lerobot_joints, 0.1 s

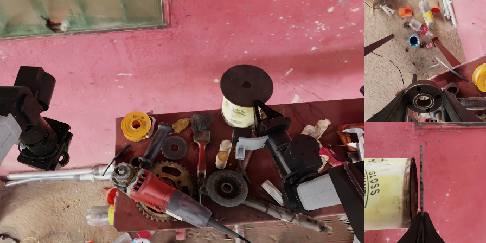R joints 11 110 30 79 -4 -90, 444 -208 149, 96 27 -1, 1 0 100, 2. L joints -8 103 94 -78 -1 -76, 340 263 170, 6 1 -100, 92 -39 5, 38. Camera 25 1 844, 49 -2 -87, -8 -100 -2
{"right_j1.pos": 11.3, "right_j2.pos": 109.6, "right_j3.pos": 30.4, "right_j4.pos": 79.0, "right_j5.pos": -4.1, "right_j6.pos": -89.9, "right_grip.pos": 2, "left_j1.pos": -8.4, "left_j2.pos": 102.5, "left_j3.pos": 94.2, "left_j4.pos": -78.3, "left_j5.pos": -1.2, "left_j6.pos": -75.6, "left_grip.pos": 39}

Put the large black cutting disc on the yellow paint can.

{"right_j1.pos": 11.0, "right_j2.pos": 112.4, "right_j3.pos": 30.3, "right_j4.pos": 81.0, "right_j5.pos": -4.4, "right_j6.pos": -90.0, "right_grip.pos": 0, "left_j1.pos": -8.4, "left_j2.pos": 102.5, "left_j3.pos": 94.2, "left_j4.pos": -78.3, "left_j5.pos": -1.2, "left_j6.pos": -75.6, "left_grip.pos": 28}
